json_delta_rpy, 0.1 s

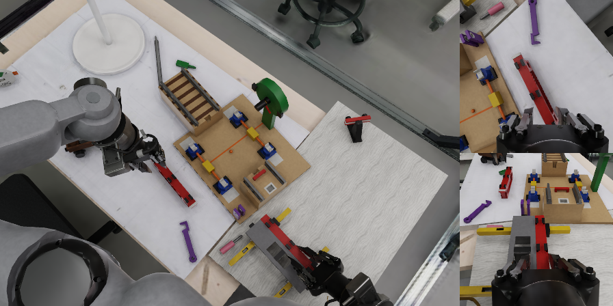R 294 13 53, 11 76 -64, 99 -15 0, 30. L 238 384 84, 14 -17 -98, -78 59 -21, 36. Camera 91 35 1016, 29 24 -93, 64 -77 0

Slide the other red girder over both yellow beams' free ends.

{"right": {"grip": 0.22}, "left": {"position": {"x": 1.4, "y": -1.6, "z": -0.8}, "rotation": {"roll": -1.6, "pitch": 2.5, "yaw": 3.0}}}
